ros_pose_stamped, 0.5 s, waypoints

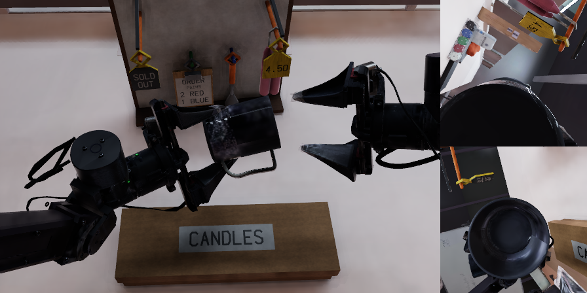R 385 -106 237, 27 92 -30, -25 -24 -94, 88. L 393 6 199, 51 -86 -2, 45 25 85, 76. Camera 4 -1 721, 58 2 -82, 2 -100 -1
right_pose: {position: {x: 0.3847, y: -0.1057, z: 0.2367}, orientation: {x: -0.786, y: 0.183, z: -0.033, w: 0.590}}
right_gripper: {position: 0.0883}
left_pose: {position: {x: 0.3927, y: 0.0065, z: 0.1993}, orientation: {x: 0.612, y: 0.369, z: -0.002, w: 0.699}}
left_gripper: {position: 0.0759}

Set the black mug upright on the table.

right_pose: {position: {x: 0.3848, y: -0.1057, z: 0.2367}, orientation: {x: -0.786, y: 0.183, z: -0.033, w: 0.590}}
right_gripper: {position: 0.0892}
left_pose: {position: {x: 0.3929, y: 0.0062, z: 0.2058}, orientation: {x: 0.610, y: 0.361, z: 0.005, w: 0.706}}
left_gripper: {position: 0.0347}
